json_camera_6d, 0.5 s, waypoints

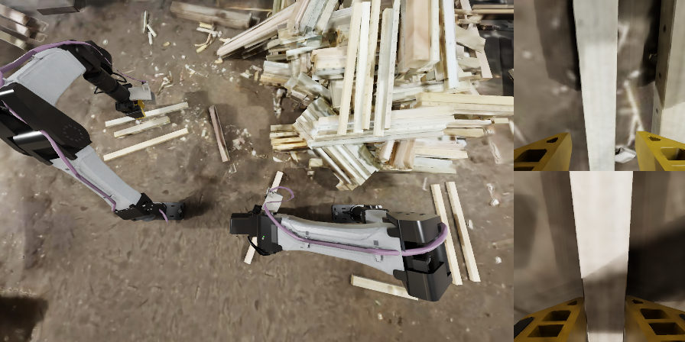R 30 175 564, 1 17 98, 93 36 -7, 23. L -494 -261 618, 1 19 98, 27 95 -19, 41. Camera 606, -1 -16 -99
{"right": {"position": [0.030, 0.175, 0.564], "rotation": [0.364, -0.918, 0.161, 0.932, 0.357, -0.069], "gripper": 0.023}, "left": {"position": [-0.494, -0.261, 0.618], "rotation": [0.964, -0.264, 0.037, 0.267, 0.946, -0.186], "gripper": 0.041}}

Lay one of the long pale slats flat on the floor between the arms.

{"right": {"position": [0.031, 0.175, 0.565], "rotation": [0.351, -0.923, 0.158, 0.936, 0.345, -0.069], "gripper": 0.010}, "left": {"position": [-0.497, -0.258, 0.639], "rotation": [0.964, -0.264, 0.037, 0.267, 0.948, -0.172], "gripper": 0.041}}
